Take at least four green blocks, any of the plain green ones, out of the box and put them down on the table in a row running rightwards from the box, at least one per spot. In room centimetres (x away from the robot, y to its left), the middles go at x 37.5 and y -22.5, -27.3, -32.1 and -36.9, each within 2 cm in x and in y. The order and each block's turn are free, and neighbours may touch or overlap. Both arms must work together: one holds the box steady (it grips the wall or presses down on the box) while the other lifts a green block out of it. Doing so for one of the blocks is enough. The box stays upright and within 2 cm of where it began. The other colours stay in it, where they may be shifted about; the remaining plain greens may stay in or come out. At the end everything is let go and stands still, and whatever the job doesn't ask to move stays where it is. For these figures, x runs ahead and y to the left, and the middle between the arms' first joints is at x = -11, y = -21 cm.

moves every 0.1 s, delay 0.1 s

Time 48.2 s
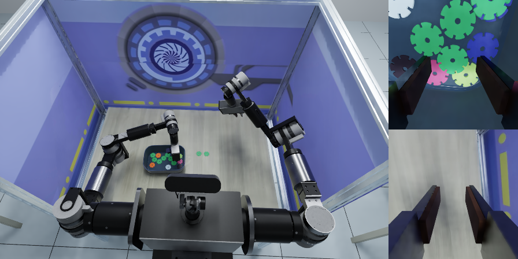C556 R561754444538589526592466482023e597732392 L471817409499600500488500599042e390754396

L500507500
L500504500
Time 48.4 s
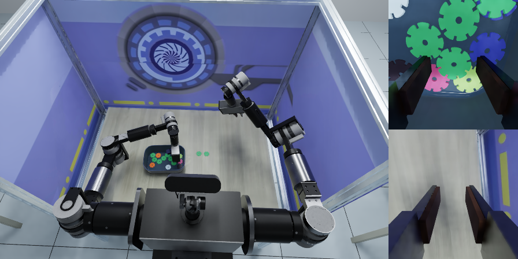C556 R561754444538589526592466482023e597732392 L471819409499600499490500599042e390755396

hold
hold
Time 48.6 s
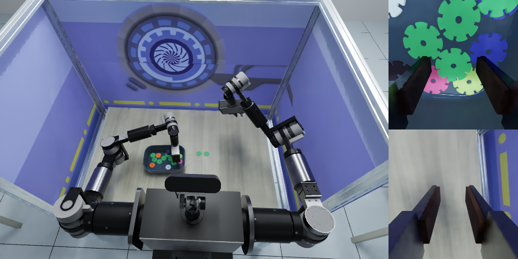C556 R561754444538589526592466482023e597732392 L471819409499600499490500599042e390756396

hold
L500500500500501500486
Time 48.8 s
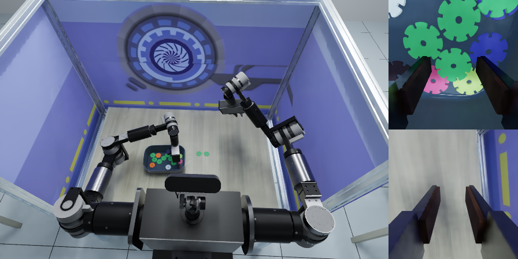C556 R561754444538589526592466482023e597732392 L471819409499600499490500599042e390756396

L500500500500501500486
L500500500500500500494
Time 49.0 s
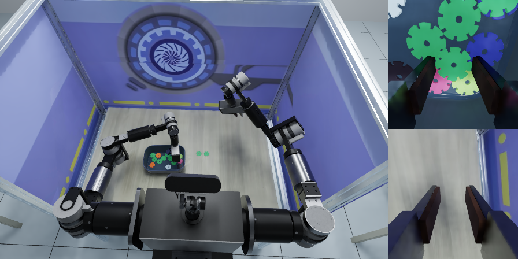C556 R561754444538589526592466482023e597732392 L471819409499600499490501600033e390756396

hold
hold
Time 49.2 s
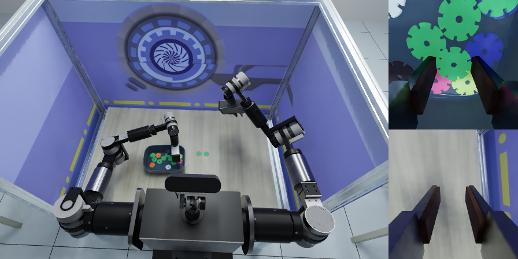C556 R561754444538589526592466482023e597732392 L471819409499600499490501600032e390756396

hold
L500491500500500500506
L500481500
L505463501501499497500
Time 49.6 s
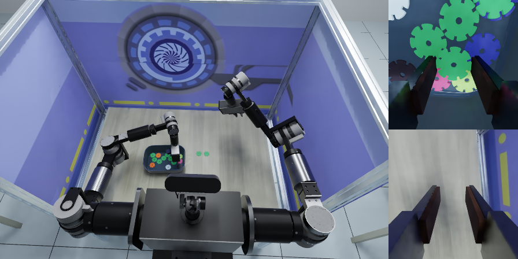C556 R561754444538589526592466482023e597732392 L471817409499600499490501600032e390754396

L509448502502498495500
L530459506502497494500
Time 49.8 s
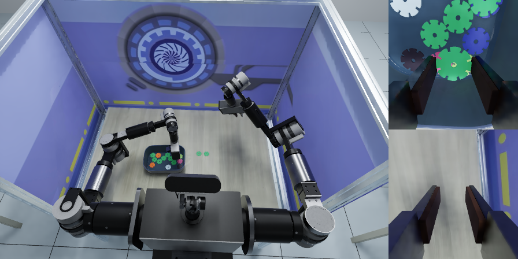C556 R561754444538589526592466482023e597732392 L472808409502600500489500599032e391750397

L550474510502496493500
L558488510502496492500
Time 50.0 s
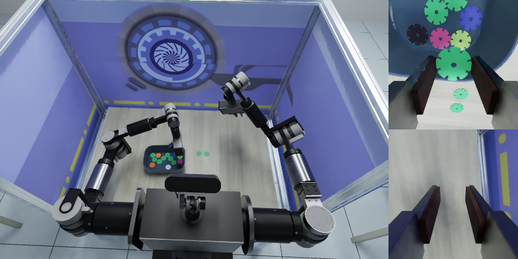C556 R561754444538589526592466482023e597732392 L481800411507600501486500599032e395746398

L562497510502495491500
L562502510502495492500
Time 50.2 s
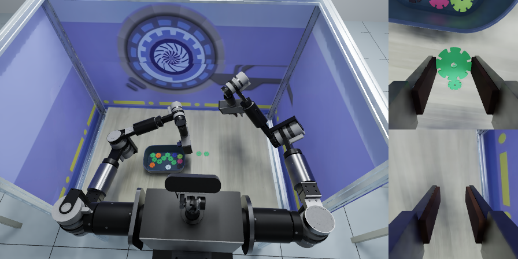C556 R561754444538589526592466482023e597732392 L494798413514599503483499598032e404744397

L561505510502496492500
L554521509502496492500
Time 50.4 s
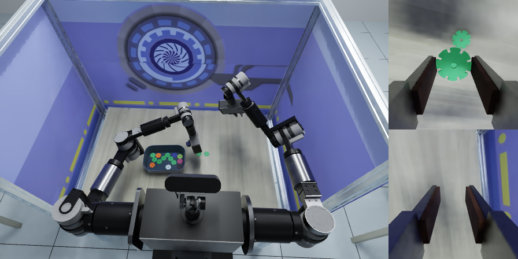C556 R561754444538589526592466482023e597732392 L508799415520598505479499598032e413745395

L549536507501497493500
L534537504500498496500
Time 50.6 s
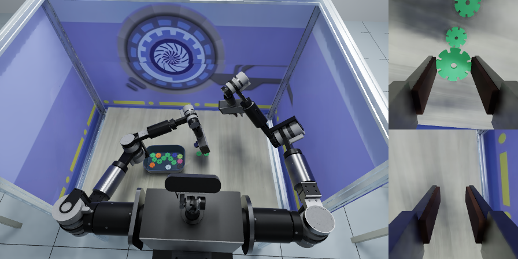C556 R561754444538589526592466482023e597732392 L519805417526596507476499597032e420747392

L522533502500499497500
L514524501
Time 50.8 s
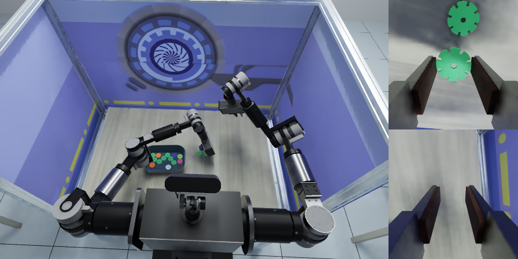C556 R561754444538589526592466482023e597732392 L526812417529595508475500597032e424751390

L508515500e508498497
L505507500e505494500
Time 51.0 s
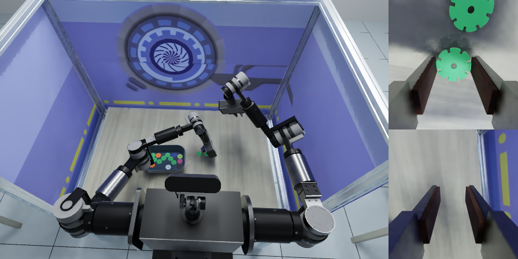C556 R561754444538589526592466482023e597732392 L529817417530595507474500597032e426753388

hold
hold
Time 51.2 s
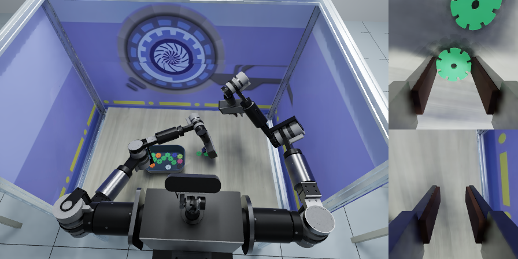C556 R561754444538589526592466482023e597732392 L529818417530595508474500597032e427752388

hold
L500500500500500500514
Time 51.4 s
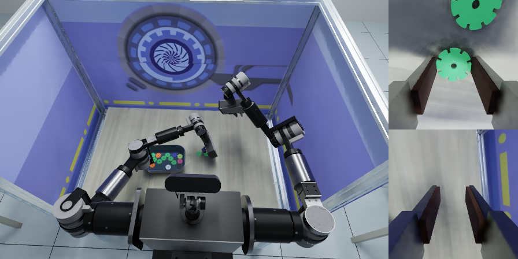C556 R561754444538589526592466482023e597732392 L529818417530595508474500597032e427752388

L500500500500500501510
L494490500500499501500
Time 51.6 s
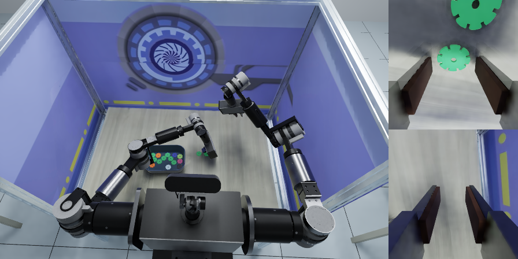C556 R561754444538589526592466482023e597732392 L529818417529595508474500597042e427752388

L488481500499498500500
L473466499496488501500
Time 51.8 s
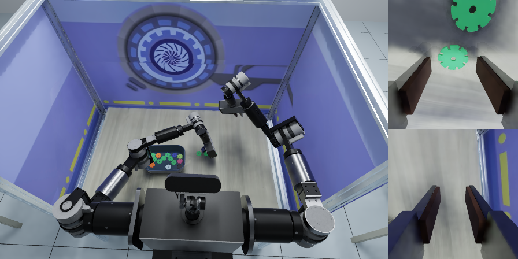C556 R561754444538589526592466482023e597732392 L528815417529595507474500596042e425750389

L460454498493479503500e471469517
L447467499491472505500e464475516
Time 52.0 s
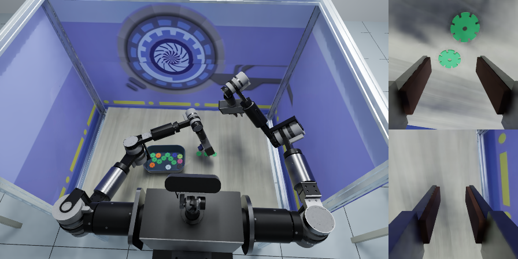C556 R561754444538589526592466482023e597732392 L520807417526596506462504592042e420747392

L437483498491467506500
L435493497492465506500
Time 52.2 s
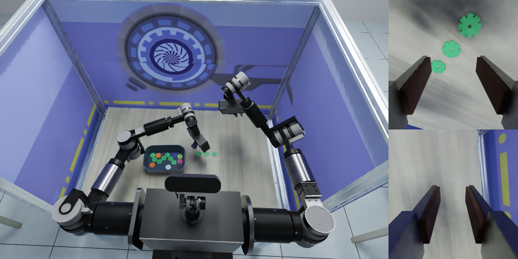C556 R561754444538589526592466482023e597732392 L508801416521598505441508580042e412742396

L434498497492464507500
L433502497493465507500
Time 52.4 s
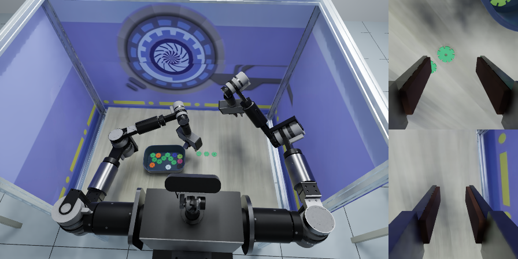C556 R561754444538589526592466482023e597732392 L493800416514599504420509560042e402742398

L432506497494465507500
L440521497496469506500
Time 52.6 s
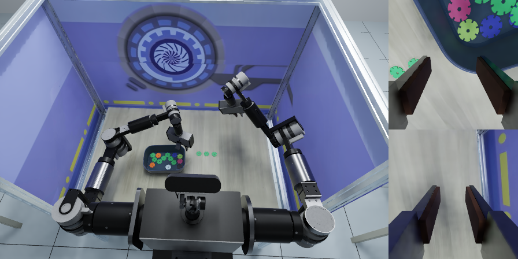C556 R561754444538589526592466482023e597732392 L478800415508600502407506535042e393743399

L445534497497474506500
L461532497498485504500
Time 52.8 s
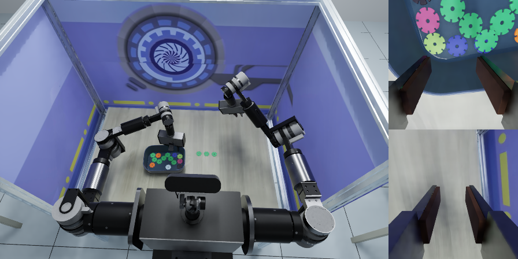C556 R561754444538589526592466482023e597732392 L466806415503600501401503513042e384747398

L476525498499494502500
L489513499
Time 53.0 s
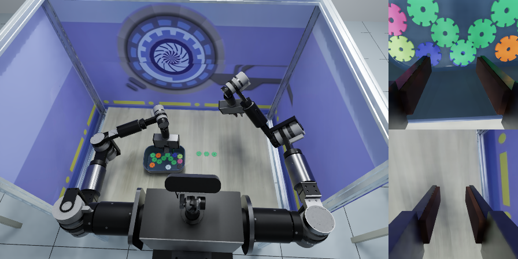C556 R561754444538589526592466482023e597732392 L459812415501600500400501505042e379750397

L497504500e499507498
Le500505499
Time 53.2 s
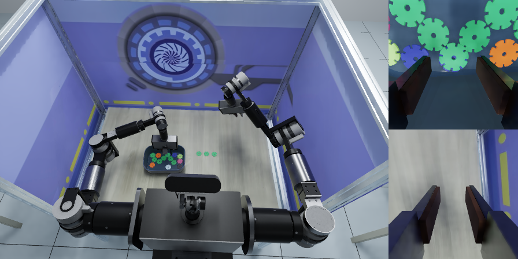C556 R561754444538589526592466482023e597732392 L457814415500600500400500504042e377752396

hold
hold
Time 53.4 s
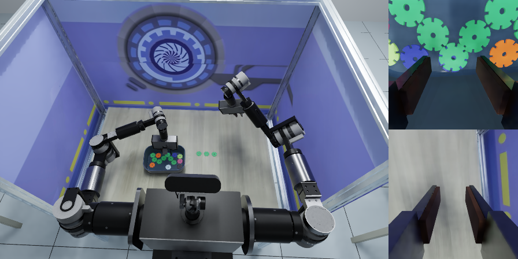C556 R561754444538589526592466482023e597732392 L457814415500600500400500504042e377753396

hold
L500507500
L500514499
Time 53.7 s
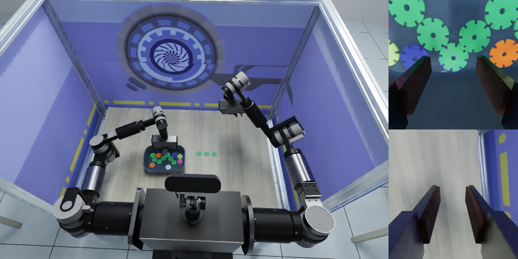C556 R561754444538589526592466482023e597732392 L457815415500600500400500504042e377753396

L500512499
L500507500
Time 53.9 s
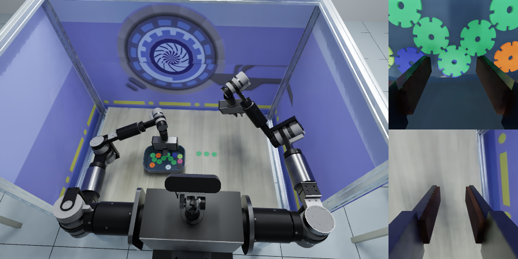C556 R561754444538589526592466482023e597732392 L457818415500600500400500504042e377755396

L499503500
hold
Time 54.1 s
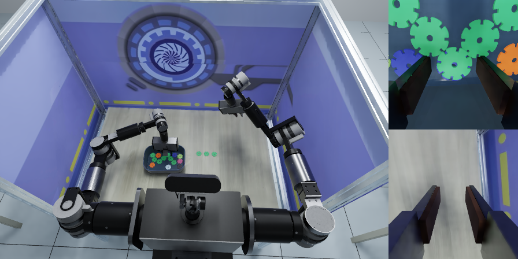C556 R561754444538589526592466482023e597732392 L457819415500600499400500504042e377755395

hold
hold
L500500500500501500486
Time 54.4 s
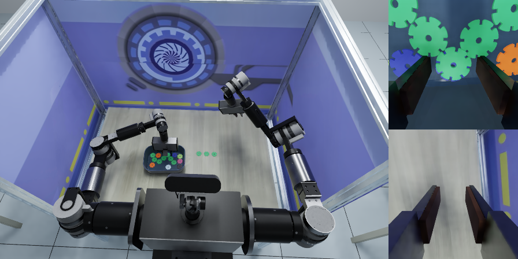C556 R561754444538589526592466482023e597732392 L457819415500600499400500503042e377756395

L500500500500501500486
L500500500500500500494
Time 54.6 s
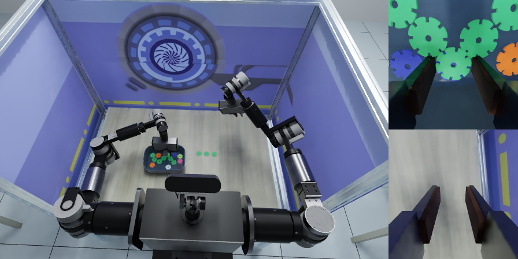C556 R561754444538589526592466482023e597732392 L457819415500600499400500504033e377756395

hold
hold
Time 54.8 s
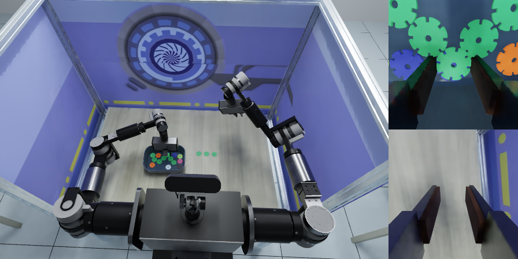C556 R561754444538589526592466482023e597732392 L457819415500600499400500504032e377755395

hold
L505492500500501499506
L510484500
L523469502501508497500
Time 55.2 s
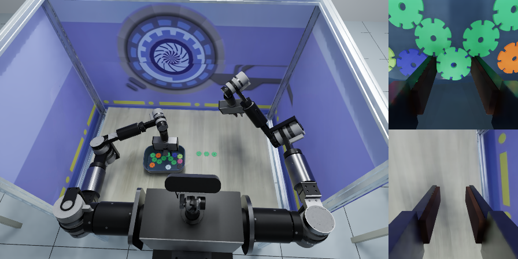C556 R561754444538589526592466482023e597732392 L458817415501600499400501505032e378754396

L534456502502515495500
L546462503504521493500
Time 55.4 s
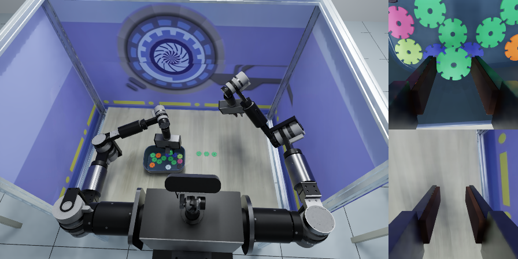C556 R561754444538589526592466482023e597732392 L464809415503600500401503513032e382750397

L555474504505525492500
L561487503506527491500
